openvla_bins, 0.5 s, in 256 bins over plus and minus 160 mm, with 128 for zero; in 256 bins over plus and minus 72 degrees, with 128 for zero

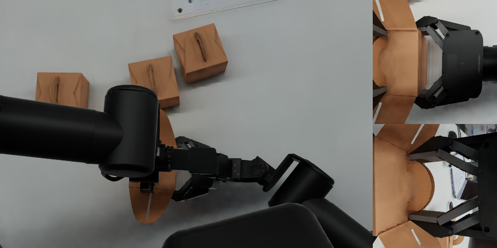R -50 96 1005, -95 0 32, 6 -98 17, 93. L -75 86 954, 0 17 98, -4 98 -17, 67. Camera 1050, 0 -17 -98

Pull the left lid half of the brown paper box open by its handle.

128 128 128 128 128 128 212 122 125 114 128 128 128 149
